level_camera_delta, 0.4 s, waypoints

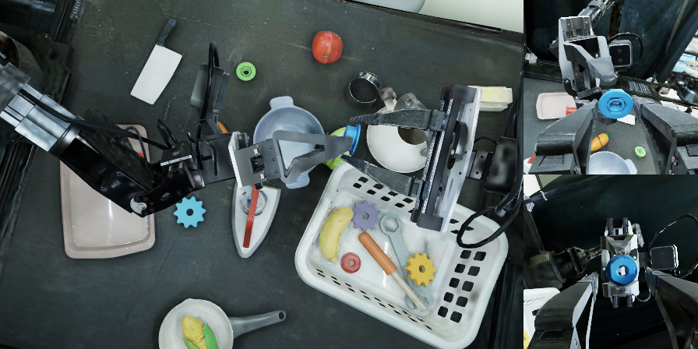R 87 459 108, 96 -14 24, -7 -96 -27, 47. L 106 457 111, -97 0 23, 22 -27 94, 33. Camera 753, 1 99 16, 100 -1 0

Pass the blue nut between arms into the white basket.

R486508502502504504499 L515508495502498496497
